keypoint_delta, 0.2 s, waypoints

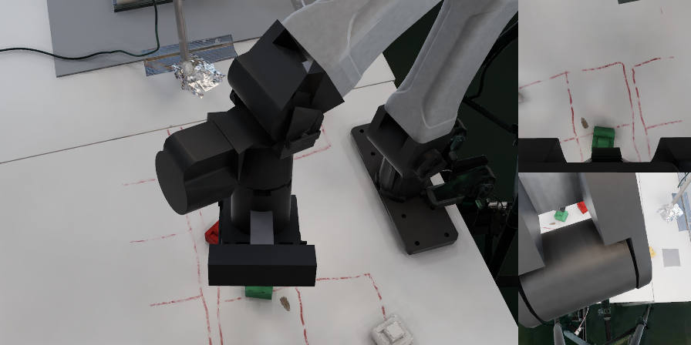R -1 646 314, -2 94 -35, -100 -2 0, 29. Camera 721, 0 84 55, 100 0 0

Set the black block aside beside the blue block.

R515496545450500490473500529
